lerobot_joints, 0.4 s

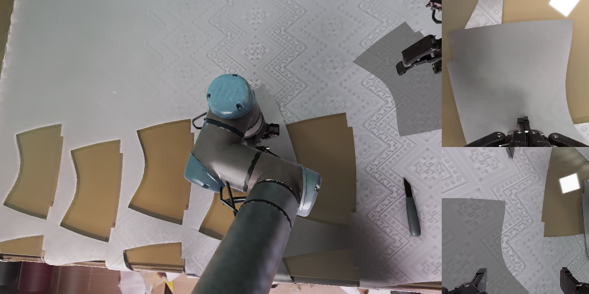R joints 90 -58 83 -110 -66 -10, 660 -89 127, -7 40 -91, -15 90 41, 87. L joints 69 -67 114 -138 -93 -20, 544 250 17, 1 -5 -100, 0 100 -5, 0. Camera 359 172 806, 20 21 -96, 4 -98 -21
{"right_j1.pos": 90.1, "right_j2.pos": -58.5, "right_j3.pos": 82.9, "right_j4.pos": -109.6, "right_j5.pos": -66.2, "right_j6.pos": -10.0, "right_grip.pos": 99, "left_j1.pos": 68.9, "left_j2.pos": -67.1, "left_j3.pos": 114.2, "left_j4.pos": -138.0, "left_j5.pos": -92.7, "left_j6.pos": -20.5, "left_grip.pos": 0}

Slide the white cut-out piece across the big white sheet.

{"right_j1.pos": 90.1, "right_j2.pos": -58.5, "right_j3.pos": 82.9, "right_j4.pos": -109.6, "right_j5.pos": -66.2, "right_j6.pos": -10.0, "right_grip.pos": 100, "left_j1.pos": 70.6, "left_j2.pos": -67.5, "left_j3.pos": 114.8, "left_j4.pos": -137.7, "left_j5.pos": -92.5, "left_j6.pos": -18.8, "left_grip.pos": 0}
